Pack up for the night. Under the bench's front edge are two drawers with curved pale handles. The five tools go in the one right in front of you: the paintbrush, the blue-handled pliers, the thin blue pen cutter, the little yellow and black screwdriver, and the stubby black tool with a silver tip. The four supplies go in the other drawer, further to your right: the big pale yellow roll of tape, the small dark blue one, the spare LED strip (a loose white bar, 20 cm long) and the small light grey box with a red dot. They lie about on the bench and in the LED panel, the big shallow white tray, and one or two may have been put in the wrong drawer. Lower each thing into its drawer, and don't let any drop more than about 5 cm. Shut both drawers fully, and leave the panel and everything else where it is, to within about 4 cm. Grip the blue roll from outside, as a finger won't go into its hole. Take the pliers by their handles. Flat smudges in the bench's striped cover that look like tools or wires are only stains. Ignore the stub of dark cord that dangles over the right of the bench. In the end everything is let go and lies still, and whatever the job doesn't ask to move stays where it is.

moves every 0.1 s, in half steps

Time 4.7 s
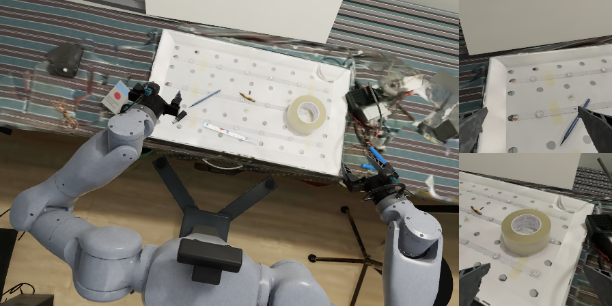C578 R607698285480556580597501523079e599664158 L467701337524560576595502468079e393692247

R507516493497498492500 L502512488494502491500
R516530485493496485500 L504526475491506483500
R526554471490494473460 L503548455483508472500e451452435
R536572462486494464460 L502564439476510463500e449448415
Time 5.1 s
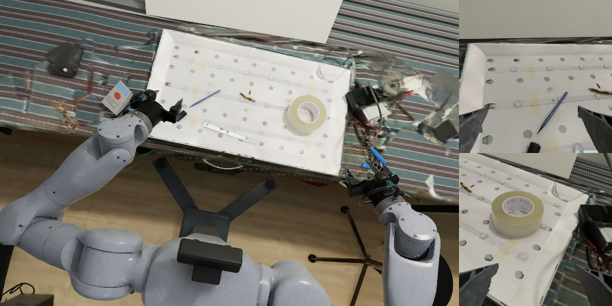C578 R611704282486561578596489526065e599662158 L470705332537559571592485464079e388689239

R541592453481492457463 L496582417473510462460
R546604448479490449481 L500590401470508454460
R545610444477490449492 L504590390468504453472
R545610442475490449500 L504584390468498455491
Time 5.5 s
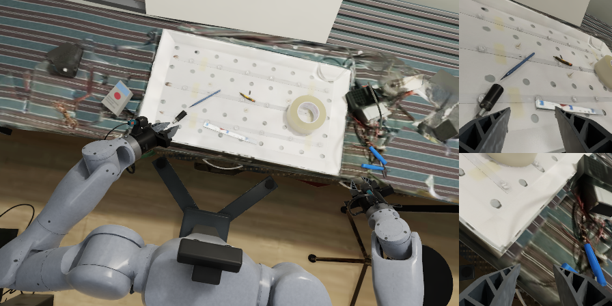C578 R622724273507573568584459535027e598657156 L472720313562555556578450463039e387691214

R543610444477488449500 L513584392473494458500
R540610449477488449500 L516586398475492460500
R545614452475488449500 L525600409473492458500
R545616456473488448500 L528612424473492458500
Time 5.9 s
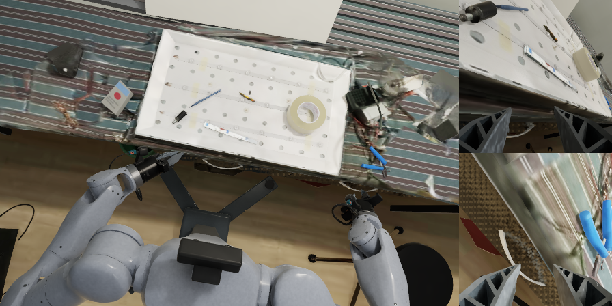C578 R635748261537574556555434551027e603654164 L477739292577540550556420478037e395693194

R546616470473488446500 L532622446477494459500
R544616485473484446500 L535628466479494461500
R539598502476484453500 L538628484481494461500
R535578513479486459500 L539624492483494458500
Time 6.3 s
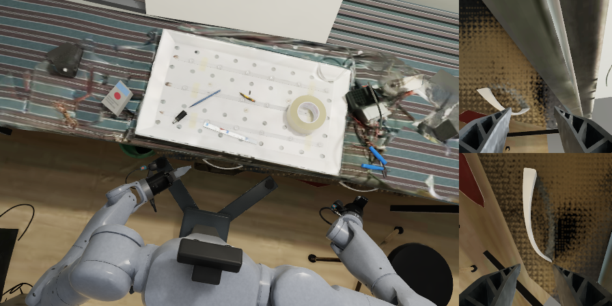C578 R647768257560564548525428565027e613659186 L484764285585521548529405492037e404704196

R524552520485486468500 L539610502483494460500
R509540519486488478500 L540596508484496464500
R503522508492494489500 L532566511489498471500
R496512503 L526544510490498479500
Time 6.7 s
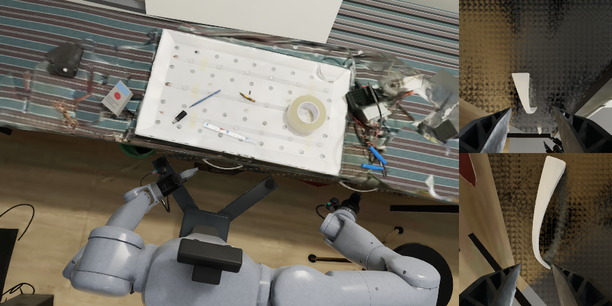C578 R649774260566559547512430571027e616662204 L490780285587506549506400501037e416717207

L515522508494498489500
L509508503
hold
hold
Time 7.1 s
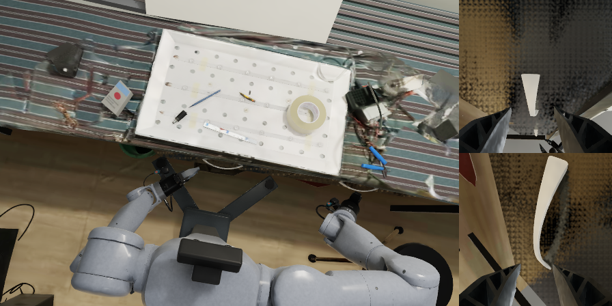C578 R650775260566559547511431571027e615663205 L492782286587503550502400503037e420720210

hold
R504512510 L515502506
R509522519 L529502514
R517532532 L544502523
R526538536 L553504528
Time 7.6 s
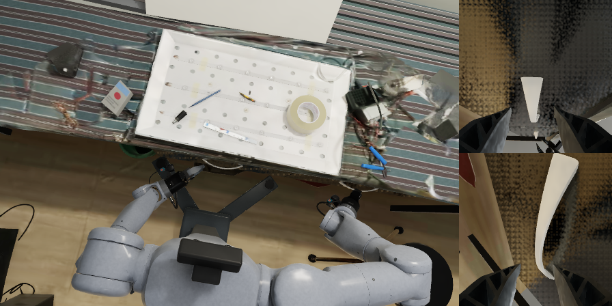C578 R653780263566559547512431571027e615666211 L498783289587503550501400504037e423721212

R525532530 L547502525
R520524521 L536500520
R510512511500500500474 L518500511502500500463
R503504504500500500474 L507500503502500500463
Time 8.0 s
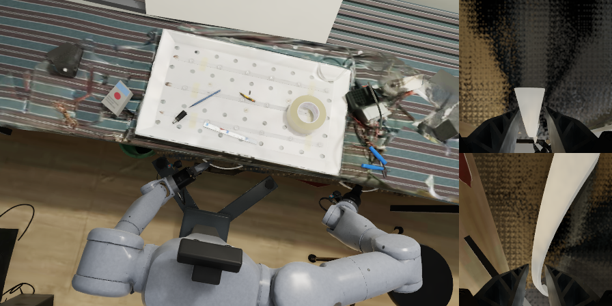C578 R656783267566559547511431571010e613669216 L504783293587502550501400503016e427723215

R498500500500500502488 L500502500500500502479
R500500500500500502494 L500498500500500500490
R500500502500500500494 L500498500500500500490
R500500502500500500494 L500496500500500500490
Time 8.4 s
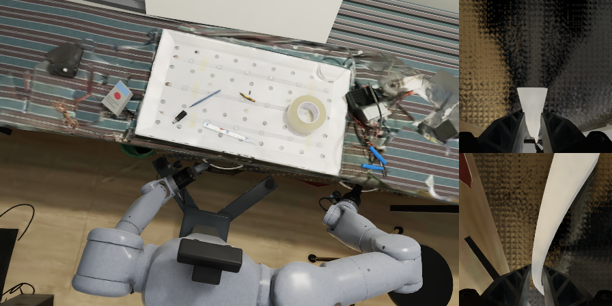C578 R656783267566559547511431571008e613669216 L504783293587503550502400503011e427723215

R499500494 L499498496
R498500488 L498500490
R495500468 L496500474
R492500455 L493498461
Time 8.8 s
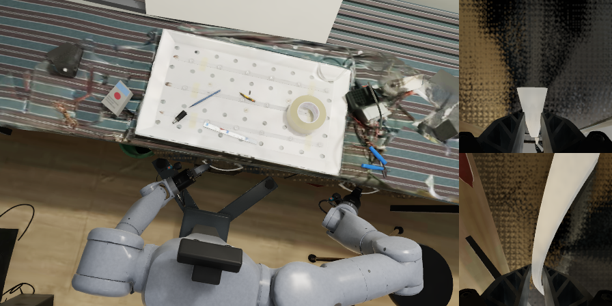C578 R656783263566559547511430571008e614669214 L504783290586503550502400503011e426722212

R490502437 L491498445
R488502429 L490500437
R486502413 L488500427
R484502405 L487500419
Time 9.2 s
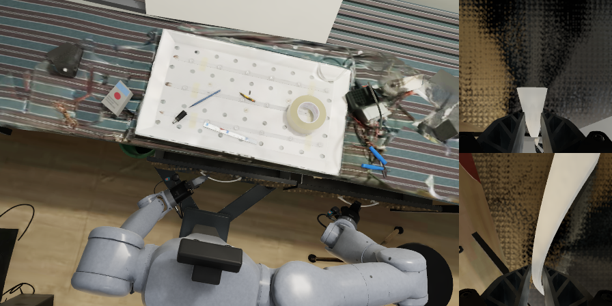C578 R654783249566558548511430571008e615668208 L502783277586503550502400503011e423720205

R483502395 L485500411
R482502391 L485500409
R481502388 L485500407
R481502388 L485500407
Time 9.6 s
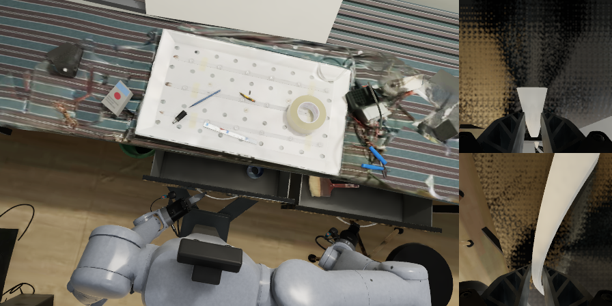C578 R651783231566558548511430570008e615667202 L499783262586503550502400502011e420716197

R482502391 L485500411
R481502396 L486500415
R483502408 L487500423
R484502417 L488500429
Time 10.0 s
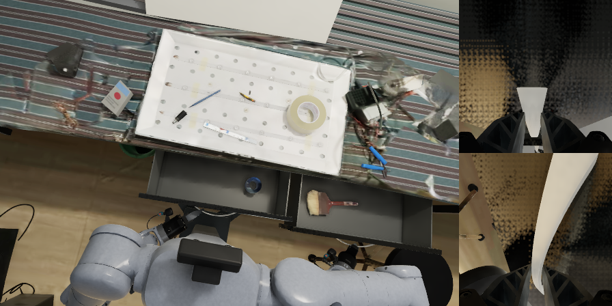C578 R647783210566558547512430570008e614670200 L497783244586503550502400502011e419711189

R487502433 L490500441
R488502441 L492500449
R491502459 L494500464
R493502473 L496500476
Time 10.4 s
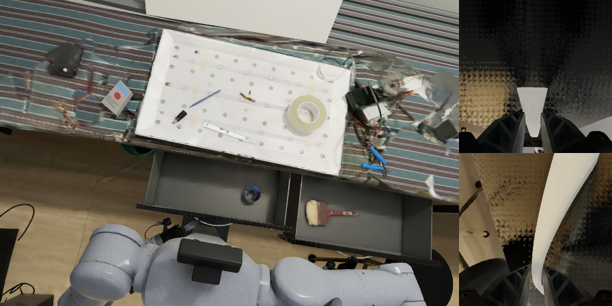C578 R646783201566558547511430571008e614673199 L495783236587503550502400503011e418710187

R496502487 L498500488
R497502492 L499500494
R497502496 L499500496
R497502496 L499500496
R497502496 L499500496
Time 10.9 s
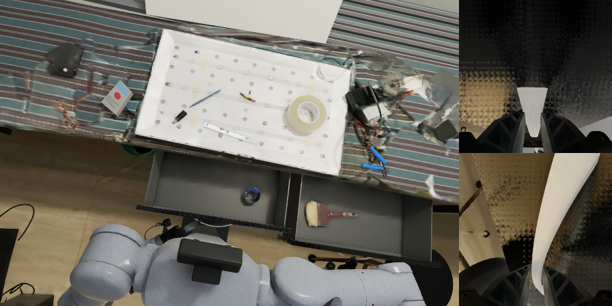C578 R646783200566558548511430571008e613674199 L495783236587503550502400503011e418709186

R497500496
R497500496
R497502496
hold
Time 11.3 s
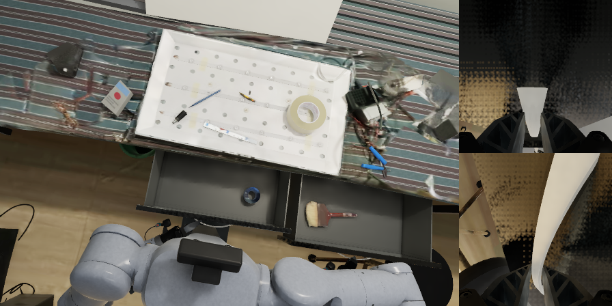C578 R646783200566559547511430571008e613674199 L495783235587503550502400503011e418709186

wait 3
R498500500500500500520 L500500500500500500526
R498500500500500500520 L500498500500500500526
R500500502500500500514 L500502500500500500518
R503498504
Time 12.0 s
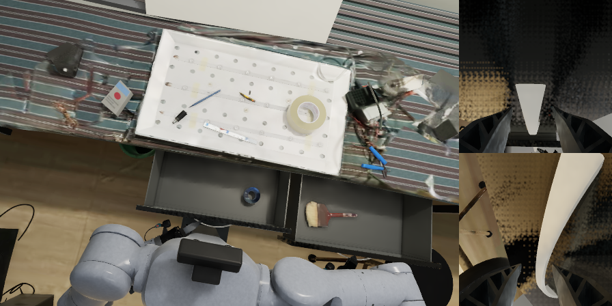C578 R645784199566559547512431571026e613673199 L495783235587502550501400503035e418709186

R489486496 L483500493
R477474486 L465498482
R467462473503508504500 L444488467504500501500
R463452470505516507500 L435474462508500501500
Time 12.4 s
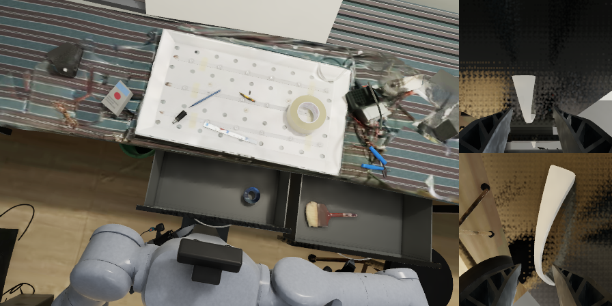C578 R640780196565560546514430571026e614670197 L489782231587501550500400501035e416707186

R474446478511528514500e502418439 L442438469516502497500
R488446486513538518500 L456408477522502496500
R501426492516550522517 L466382493528504495540
R500416502518558525517 L473368507532506495540
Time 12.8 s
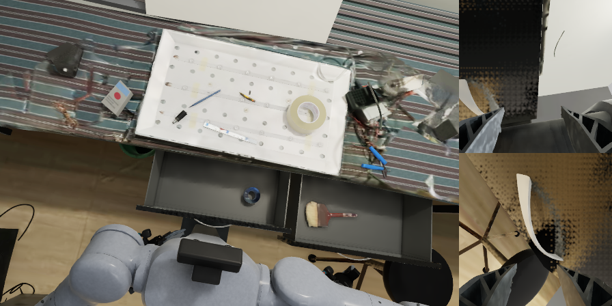C578 R634768193565569531547431555038e611649181 L479760227588489547497402483059e404694182

R511404520522562523509 L477366530536508498528
R511406529522560523500e418386408 L479370544538510500510e430432532
R513414540524558522500e420416420 L473386571541510503500e432446554
R516424548524560520500 L472404588541514505500
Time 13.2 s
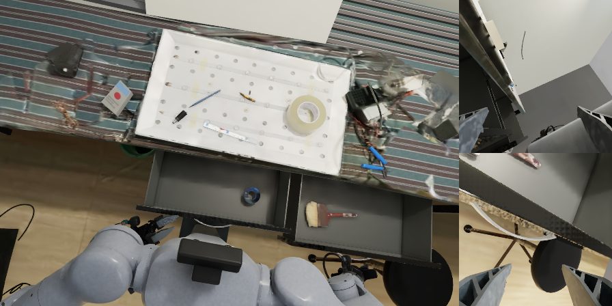C578 R634753198560579512577439517043e598629164 L474735239590478537496410456078e391682189

R516446560522558521500 L465432609540514512500
R515466568524558520500 L459454622541512516500
R515494577523558518500 L454470629539510518500
R517516580523556518500 L451480632536508520500
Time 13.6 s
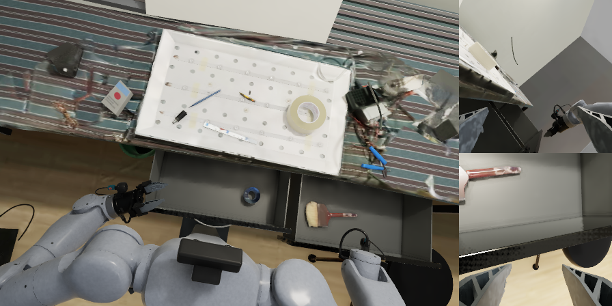C578 R635750208548588498584454471043e596634159 L466727263595480523500425434078e385681203

R514538585523556518500 L447490632533504525500
R513552579521558519500 L445492633533502527500
R511566577519556519500 L441498633530500532500
R512572573517556519500 L437498634526498534500e489488581
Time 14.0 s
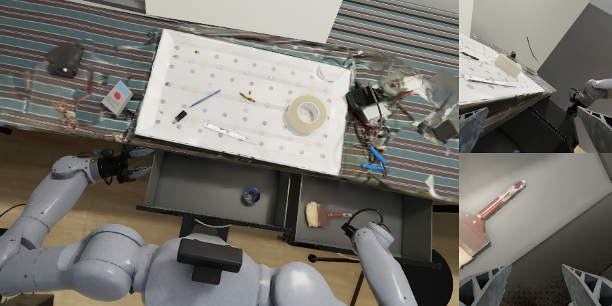C578 R637762222531595493567473431043e606648169 L454726290598496519513442420078e382682217

R509576569517558519500 L432502631522494537500e492482574
R513578565515558518500 L432508629519492539500
R512582561515558518500 L430514627515488542500
R511584557515558518500 L426514628512482547500
